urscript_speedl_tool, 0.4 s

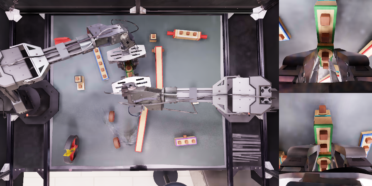R -36 770 100, -9 93 35, -98 -2 -19, 20. L -40 768 141, 5 93 -37, 98 2 18, 30. Camera 846, 1 100 4, 100 -1 0

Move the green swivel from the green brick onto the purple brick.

speedl(in_tool([0.000, 0.000, 0.000, -0.01, 0.00, 0.00]), a=5) # right
rq_move(255) # right
speedl(in_tool([-0.002, 0.003, -0.022, -0.01, 0.09, 0.00]), a=5) # left
rq_move(255) # left
